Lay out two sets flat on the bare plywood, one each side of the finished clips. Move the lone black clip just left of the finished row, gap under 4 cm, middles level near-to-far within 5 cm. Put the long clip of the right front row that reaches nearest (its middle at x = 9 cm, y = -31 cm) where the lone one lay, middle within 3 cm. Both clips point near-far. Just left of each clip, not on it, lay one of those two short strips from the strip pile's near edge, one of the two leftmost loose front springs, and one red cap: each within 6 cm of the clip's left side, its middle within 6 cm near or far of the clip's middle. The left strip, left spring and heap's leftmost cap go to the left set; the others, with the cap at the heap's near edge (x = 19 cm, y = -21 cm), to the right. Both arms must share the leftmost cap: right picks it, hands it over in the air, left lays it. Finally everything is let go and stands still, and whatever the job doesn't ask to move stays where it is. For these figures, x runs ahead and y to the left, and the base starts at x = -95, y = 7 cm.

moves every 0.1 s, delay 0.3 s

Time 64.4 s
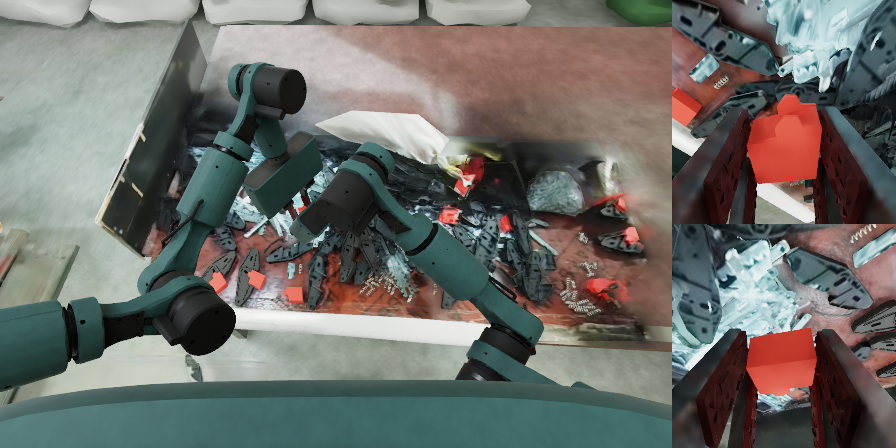C560 R490641334467591526438500422029e560611270 L485642338520597486561499579029e452596281 E500560

R500500500500500500514
R500500500500500500514
R502494498500500500510
R504487496
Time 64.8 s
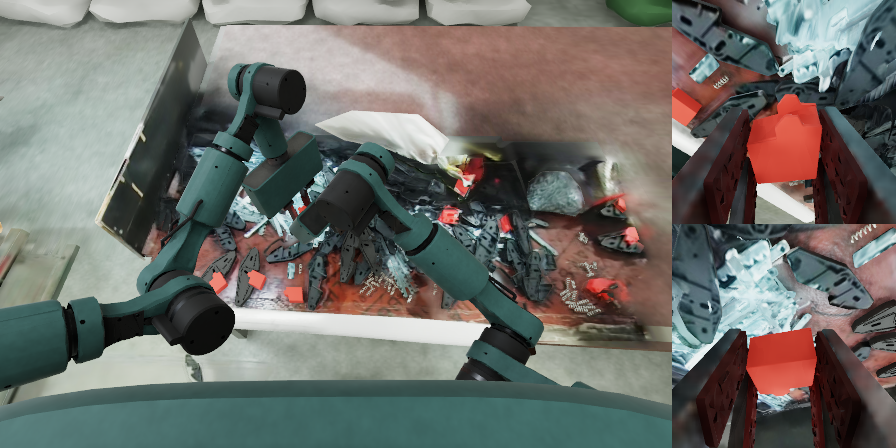C560 R490641334467591526438500422031e560611271 L485642338520597486561499579029e452596281 E500560

R511478494499499499500
R518473492
R532481495498496496500 L493501497500502500490
R544493497496494493500 L486502495501504500490
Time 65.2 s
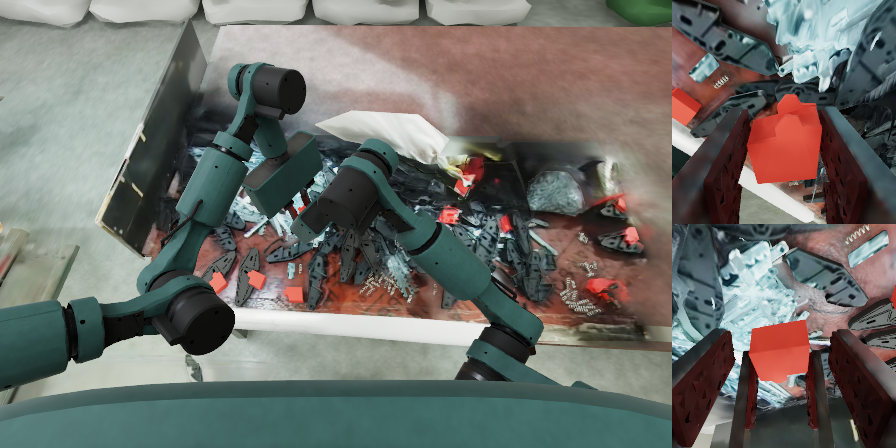C560 R491637333468591526438501421042e560610271 L485642338520597486561499579029e452596281 E500560

R559498499494493490500 L469506489501508501490
R567499499494491489500 L455508484501512501490
R569499500494491489500e521501513 L443511479501515502490
R570499500493492488500e521500512 L436512476502517502490
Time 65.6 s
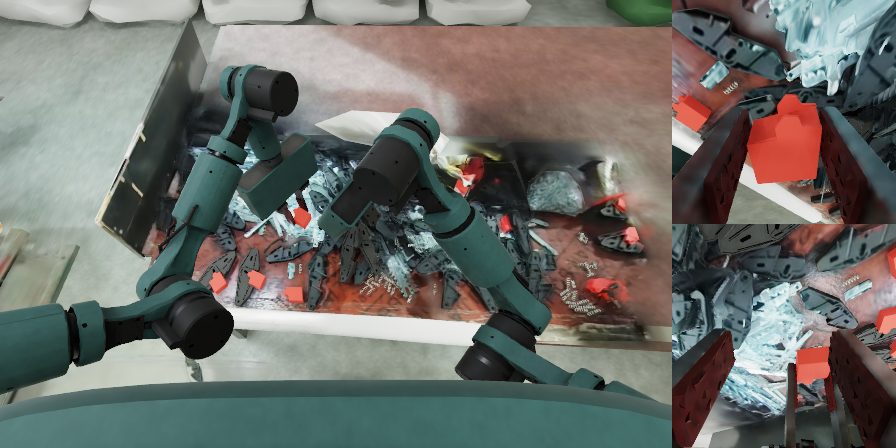C560 R506630331473594519444501417042e564610275 L480642336519597486565498576029e450599280 E500560

R564499499494492489500 L434513476502517502490
R561499500494492490500 L434513476502517502490
R550499500495494492500 L433512476502518502490
R539499500497496494500 L433512476502518502490
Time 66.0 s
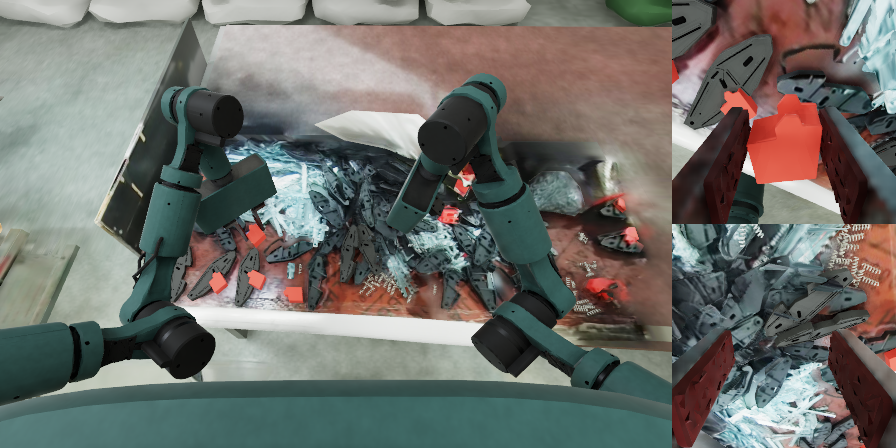C560 R535630330488599508456502410042e573610282 L456646328514598485581498559029e438612275 E500560

R525500499498497496500 L434512476502517502490
R516500500498498497500 L435511476501517502490
R507500500 L442510479501515502490
R502500500 L449509482502513501490
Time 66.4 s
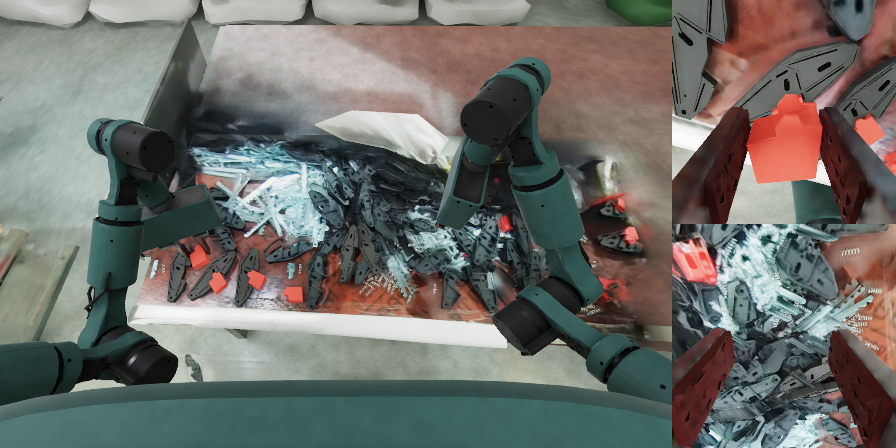C560 R554630330499600501464500407042e583609286 L428650318507599486594498534029e420623269 E500560

L465518487501509501490
L479527492500505501490
L491529495500502500505
L496528498
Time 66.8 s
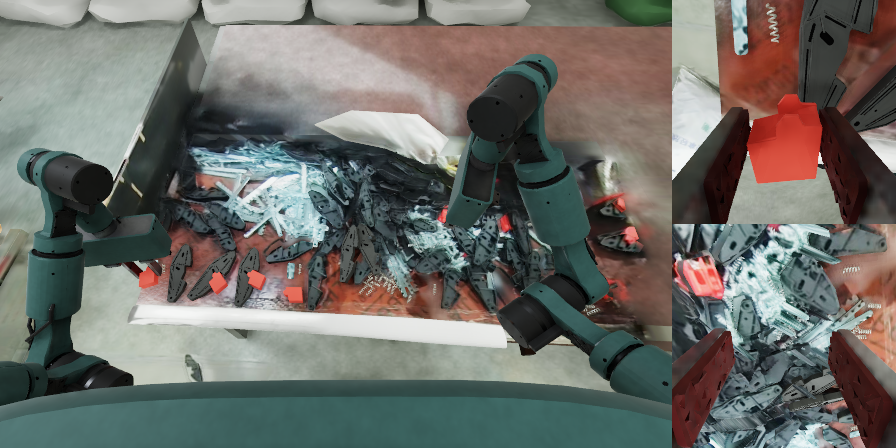C560 R557629331500600500466500406042e584609287 L405655309502599488599500513029e401628260 E500560

L499520499
L500513499
L500506499
hold
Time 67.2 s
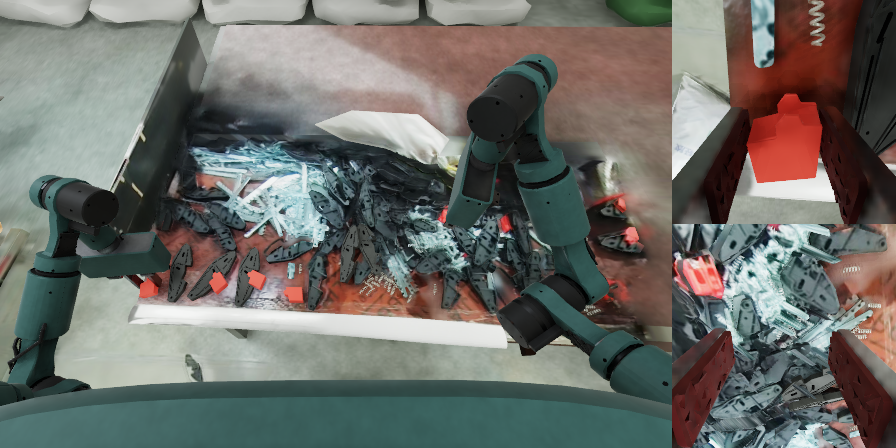C560 R557629330501600500466500406042e584609287 L402666308502599488599500510029e396631253 E500560

hold
hold
L500500500500500500514
L500500500500500500508
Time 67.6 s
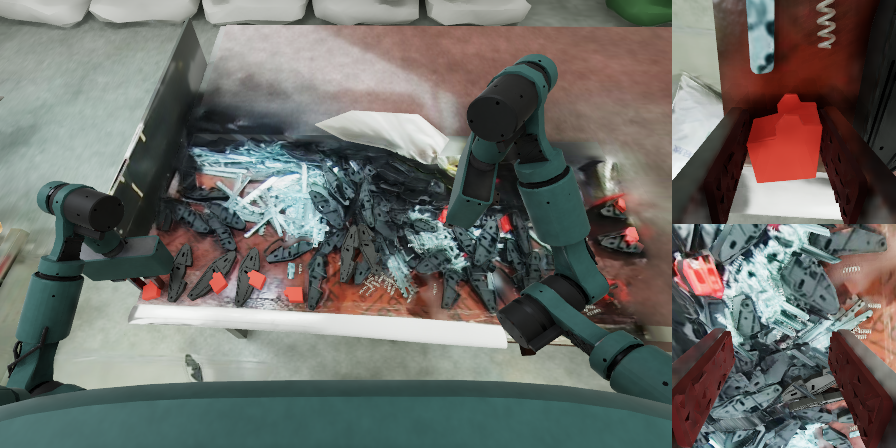C560 R557629330501600500466500406042e584609287 L402668308502599488599500510029e396631252 E500560

L500493501
L500486502
L502471505502501500500
L504457506505502500500
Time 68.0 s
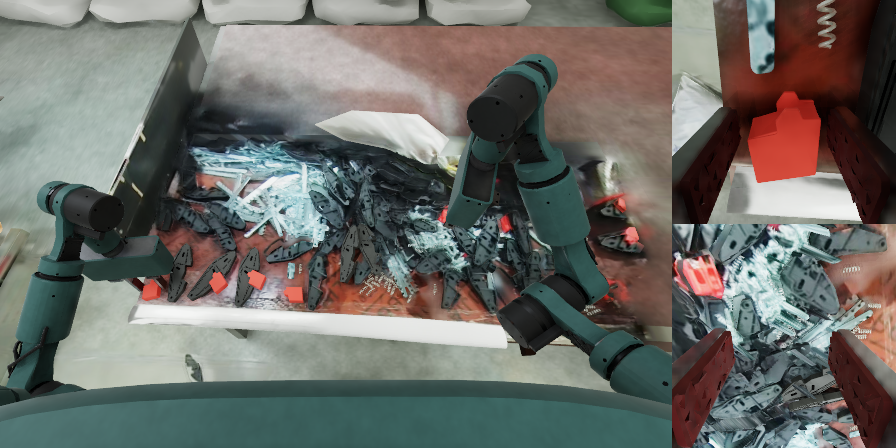C560 R557629330501600500466500406042e584609287 L402668308501599488599500510038e396631252 E500560

L511450506513503501500
L517448506520505501500
L516457504519505500500
L513466503515504500500
